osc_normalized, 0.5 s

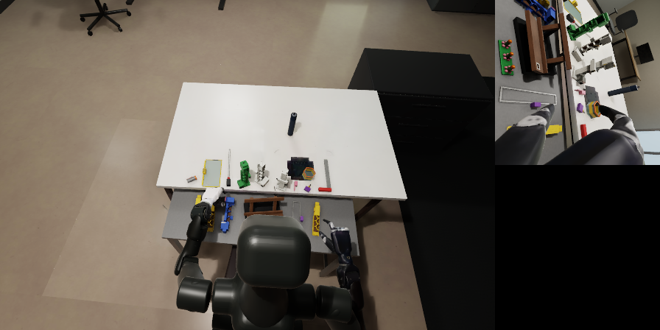R 312 -256 172, 72 55 -41, 56 -13 82, 52, tips -10 76 175, -10 143 187, -17 88 124, -37 96 123, -56 103 119. L 474 190 43, 14 -41 -90, 99 5 13, 46, tips -11 87 166, -12 156 169, 6 108 114, 22 106 114, 43 109 112. Camera -90 49 1281, 53 3 -85, 6 -100 1

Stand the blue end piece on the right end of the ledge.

[-0.004, 0.000, -0.005, -0.003, -0.003, 0.000, 0.03, 0.000, 0.000, 0.000, 0.000, 0.000, 0.000, 0.000, 0.000, 0.000, 0.000, 0.000, 0.000, 0.000, 0.000, 0.000, 0.094, -0.065, -0.182, 0.174, 0.099, -0.065, 0.14, 0.000, 0.000, 0.000, 0.000, 0.000, 0.000, 0.000, 0.000, 0.000, 0.000, 0.000, 0.000, 0.000, 0.000, 0.000]
